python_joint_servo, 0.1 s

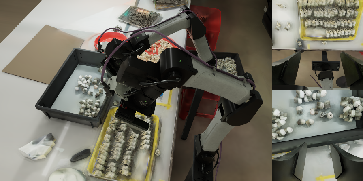R joints 32 119 103 -38 29 36, 469 -32 149, 69 -13 -71, -22 -98 -3, 50. L joints 11 85 110 -88 5 9, 271 295 321, 47 1 -88, 1 -100 -1, 87. Camera 191 660 908, 14 -62 -77, -98 -21 -1
right.servo_j([0.558, 2.068, 1.794, -0.661, 0.498, 0.623])
right.gripper.move(0.050)
left.servo_j([0.192, 1.482, 1.920, -1.527, 0.079, 0.164])
left.gripper.move(0.087)

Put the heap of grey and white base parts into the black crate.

right.servo_j([0.558, 1.942, 1.562, -0.708, 0.464, 0.780])
